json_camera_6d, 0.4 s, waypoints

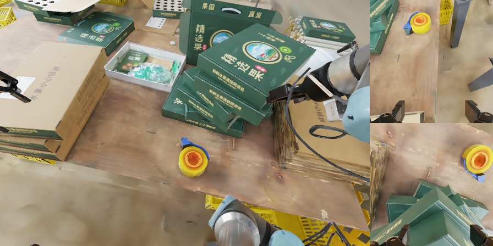R 289 -68 513, -18 15 97, -98 5 -19, 88. L -432 -18 442, 32 51 80, -14 86 -50, 87. Camera 767, 8 -58 -81
{"right": {"position": [0.289, -0.068, 0.513], "rotation": [0.079, 0.987, -0.139, -0.981, 0.052, -0.185], "gripper": 0.088}, "left": {"position": [-0.432, -0.018, 0.442], "rotation": [0.937, -0.051, -0.345, -0.136, 0.858, -0.496], "gripper": 0.087}}

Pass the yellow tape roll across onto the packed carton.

{"right": {"position": [0.289, -0.068, 0.513], "rotation": [0.079, 0.987, -0.139, -0.981, 0.052, -0.185], "gripper": 0.088}, "left": {"position": [-0.473, -0.056, 0.477], "rotation": [0.610, -0.789, -0.072, 0.476, 0.438, -0.763], "gripper": 0.087}}
